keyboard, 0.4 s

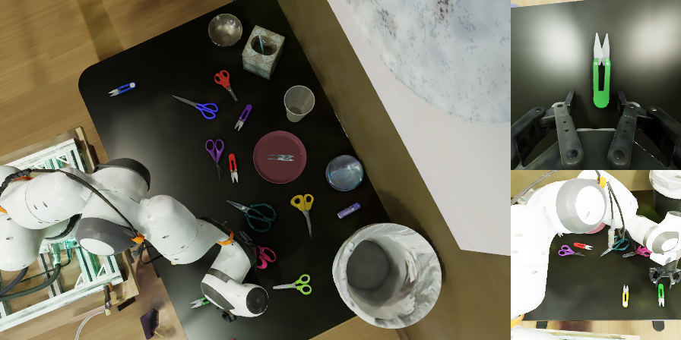R -142 1397 -255, -40 90 -16, -34 1 94, 57. Camera 1414, -1 99 13, 100 1 0

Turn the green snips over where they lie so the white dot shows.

> x1
